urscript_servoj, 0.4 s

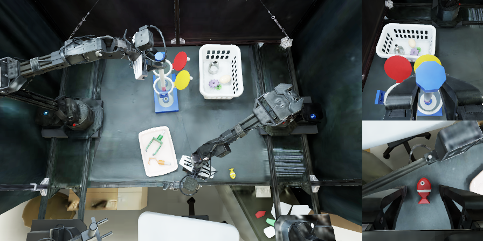R joints 28 26 10 18 37 -50, -269 -64 12, -31 15 -94, 42 91 1, 53. L joints 15 -18 14 -7 39 11, 92 48 358, 11 -82 -56, -99 -11 -4, 14. Camera -320 -10 1021, 29 0 -96, -1 -100 0
servoj([0.4908, 0.4609, 0.1808, 0.3191, 0.6500, -0.8666]) # right
rq_move(32) # right
servoj([0.2568, -0.3218, 0.2374, -0.1309, 0.6796, 0.1985]) # left
rq_move(196) # left

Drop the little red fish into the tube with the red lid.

servoj([0.4985, 0.4666, 0.1695, 0.3209, 0.6435, -0.8704]) # right
rq_move(255) # right
servoj([0.2553, -0.3277, 0.2294, -0.1305, 0.6699, 0.1907]) # left
rq_move(255) # left
